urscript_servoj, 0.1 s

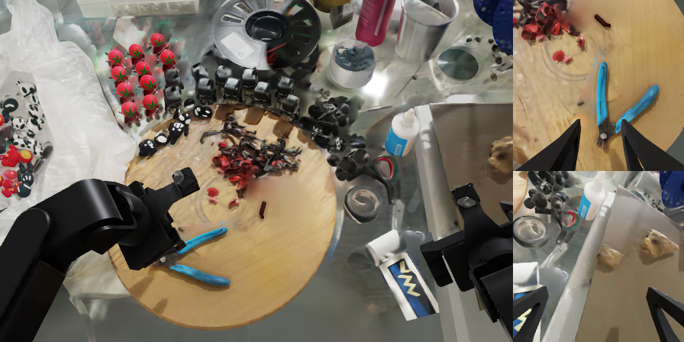R joints -2 18 8 -107 2 12 55, 439 -227 116, 78 0 -63, 31 -87 39, 99. L joints 19 -30 -21 89 40 -40 -70, 419 185 82, 25 -41 -88, -85 -53 0, 40. Camera 100 48 820, 50 3 -86, 5 -100 0
servoj([-0.0324, 0.3088, 0.1470, -1.8646, 0.0401, 0.2017, 0.9644]) # right
rq_move(2) # right
servoj([0.3284, -0.5207, -0.3724, 1.5579, 0.6942, -0.6979, -1.2228]) # left
rq_move(152) # left

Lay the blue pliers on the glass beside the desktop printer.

servoj([-0.0366, 0.3112, 0.1448, -1.8662, 0.0353, 0.2043, 0.9696]) # right
servoj([0.3163, -0.4833, -0.3865, 1.5106, 0.6118, -0.6707, -1.1705]) # left
rq_move(153) # left
